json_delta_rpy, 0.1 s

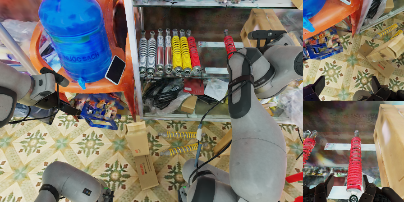R 492 -467 608, 80 -3 -60, -4 -100 0, 60. L 254 284 539, 22 -30 -93, -55 -82 13, 89. Camera -119 -43 1143, 56 0 -83, -1 -100 -1

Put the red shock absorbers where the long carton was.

{"right": {"position": {"x": 0.3, "y": 0.2, "z": 0.3}, "rotation": {"roll": -0.1, "pitch": -0.1, "yaw": 0.0}, "grip": 0.67}, "left": {"grip": 0.99}}
